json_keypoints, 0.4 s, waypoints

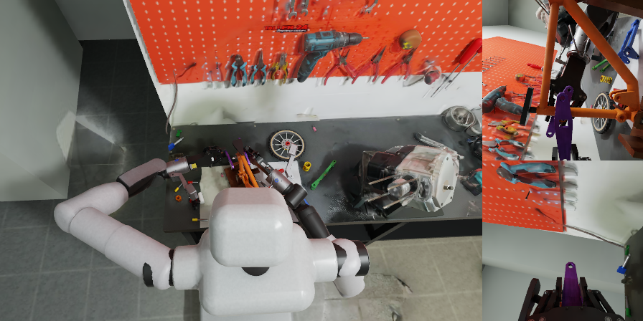R 440 0 208, 70 70 16, 19 4 -98, 25. L 435 76 191, 31 -95 1, -23 -9 -97, 20. Camera -117 42 1152, 47 -3 -88, -5 -100 1
{"right": {"points": [356.3, -83.4, 188.5, 435.8, -0.7, 230.2, 444.4, 1.1, 186.0]}, "left": {"points": [396.9, 189.9, 189.5, 430.1, 74.3, 171.4, 439.3, 77.7, 209.8]}}

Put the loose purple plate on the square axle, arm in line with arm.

{"right": {"points": [355.5, -79.0, 188.7, 436.7, 5.0, 217.8, 440.5, 5.9, 198.2]}, "left": {"points": [396.9, 189.9, 189.6, 431.7, 74.9, 177.9, 437.7, 77.1, 203.2]}}
